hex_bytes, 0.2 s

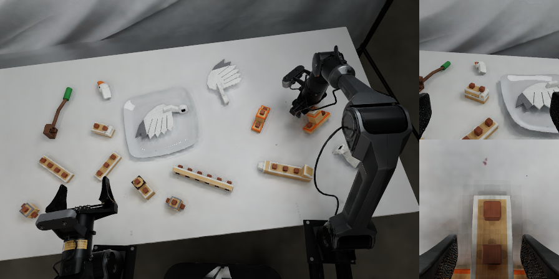R 264 804 453, 0 100 -2, 75 1 66, 54. L -340 647 164, -14 16 98, 99 -4 15, 100. Camera 840, -5 92 40, 100 6 0

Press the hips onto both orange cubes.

8028067FC80D7F7807DF9800800800800800800000
